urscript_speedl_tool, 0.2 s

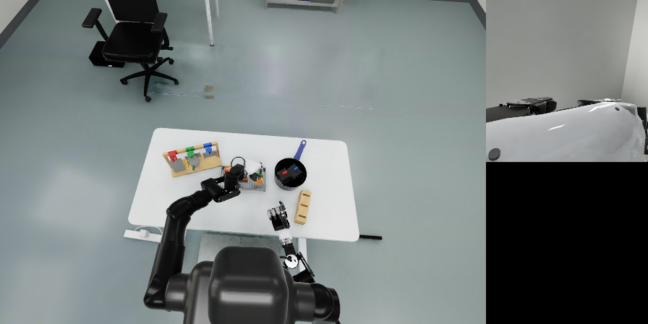R 183 987 269, 3 -84 54, 4 54 84, 23, tips -54 115 196, -56 176 187, -63 128 153, -84 130 144, -104 131 134. L 106 1075 440, 62 75 -22, 33 0 94, 6, tips 38 134 189, 45 174 196, 56 130 159, 76 134 150, 96 137 141. Camera 1147, 2 90 43, 100 -2 0

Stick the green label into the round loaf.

speedl(in_tool([0.000, 0.000, 0.000, 0.00, 0.00, 0.00]), a=5) # right
rq_move(180) # right
set_thumb([0.000, 0.000, 0.000]) # right
set_index([0.000, 0.000, 0.000]) # right
set_middle([0.000, 0.000, 0.000]) # right
set_ring([0.000, 0.000, 0.000]) # right
set_little([0.000, 0.000, 0.000]) # right
speedl(in_tool([0.013, -0.003, 0.014, 0.00, 0.00, 0.00]), a=5) # left
rq_move(255) # left
set_thumb([0.000, 0.000, 0.000]) # left
set_index([0.000, 0.000, 0.000]) # left
set_middle([0.000, 0.000, 0.000]) # left
set_ring([0.000, 0.000, 0.000]) # left
set_little([0.000, 0.000, 0.000]) # left
